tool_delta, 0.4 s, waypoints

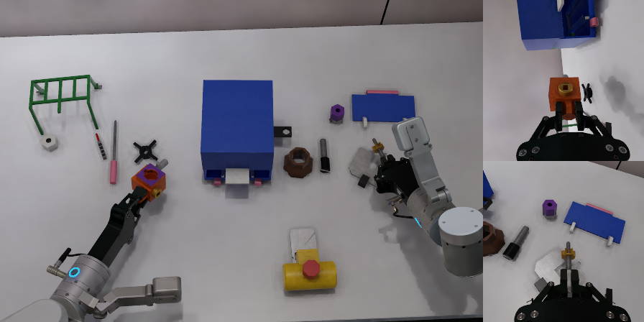R 251 973 486, -21 58 79, 94 -10 32, 5. L -168 956 409, 39 21 90, -7 98 -20, 16. Camera 1039, 0 89 45, 100 0 0

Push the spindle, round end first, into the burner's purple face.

R529377463545479470495 L544496488482520554484
